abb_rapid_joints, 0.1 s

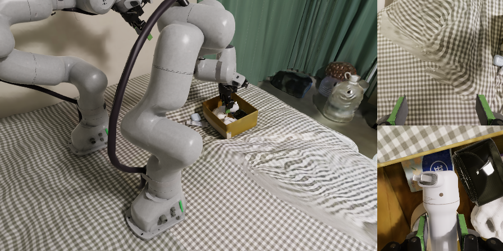R joints 16 24 4 -121 -11 149 56, 565 -58 75, 11 -3 -99, -44 -90 -2, 41. L joints 4 -63 5 -160 2 127 11, 355 310 414, 51 1 -86, -4 -100 -4, 87. Camera -293 -703 808, 53 58 -63, 74 -68 -1
T_ROB_R: MoveAbsJ [16.2,23.8,4.2,-121.4,-10.8,149.5,55.9], vmax, fine, tool0;
T_ROB_R: g_MoveTo 40.6;
T_ROB_L: MoveAbsJ [4.2,-63.3,4.8,-160.1,1.6,126.9,10.6], vmax, fine, tool0;
T_ROB_L: g_MoveTo 87.3;

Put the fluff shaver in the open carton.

T_ROB_R: g_MoveTo 6.3;
